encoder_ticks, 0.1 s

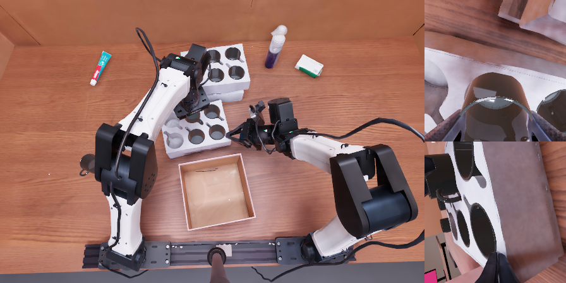R joints 15 105 47 5 -49 44, 340 -34 66, 20 83 -52, -10 -51 -85, 0. L joints -22 127 109 -69 -1 -47, 413 87 90, 7 0 -100, 42 -91 3, 47. Camera 64 30 795, 33 -1 -94, -2 -100 0
2213,3246,2588,2106,1487,2549,0,1799,3490,3289,1266,2034,1518,47

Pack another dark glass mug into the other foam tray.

2216,3252,2583,2097,1502,2549,0,1803,3531,3309,1257,2039,1527,37
